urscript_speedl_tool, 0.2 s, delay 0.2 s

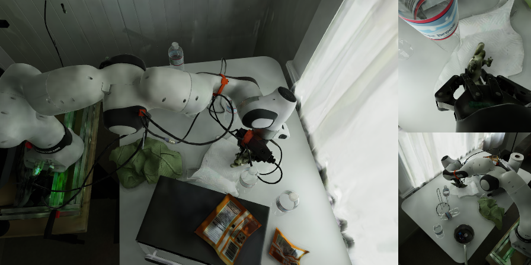R 194 980 390, -23 94 -23, -72 0 70, 43. Camera 1005, 0 89 46, 100 -1 0

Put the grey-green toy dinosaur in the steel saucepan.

speedl(in_tool([0.000, 0.000, 0.000, 0.00, 0.00, 0.00]), a=5)
rq_move(247)
